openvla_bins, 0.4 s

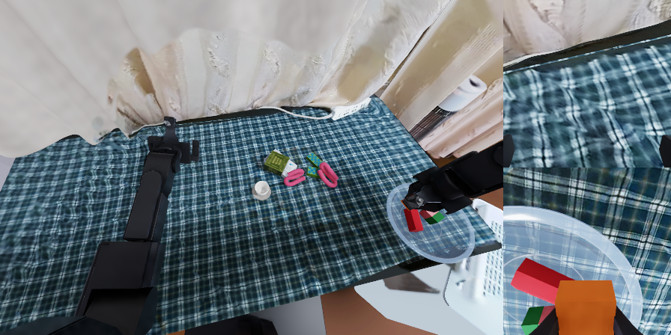R 439 91 509, 0 49 87, -37 -81 46, 29. L -242 -86 636, -7 -46 88, 99 8 12, 99. Base. Camera 573, 1 -50 -87

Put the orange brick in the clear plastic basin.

158 149 118 128 127 128 39 128 128 128 128 128 128 253 128 128 128
